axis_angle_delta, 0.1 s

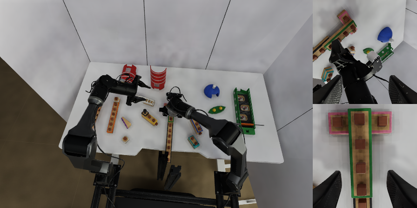R 322 -11 63, 28 -2 -96, -5 -100 1, 54. L 332 133 243, 27 -72 -64, 71 -30 64, 55. Camera -149 49 993, 49 3 -87, 7 -100 1

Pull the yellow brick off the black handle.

right position: -0.2 -4.8 4.2; rotation: -0.07 0.10 -0.99 5.3; gripper: 5.6
left position: -0.9 -0.3 -9.0; rotation: 0.91 0.40 0.11 31.4; gripper: 5.5
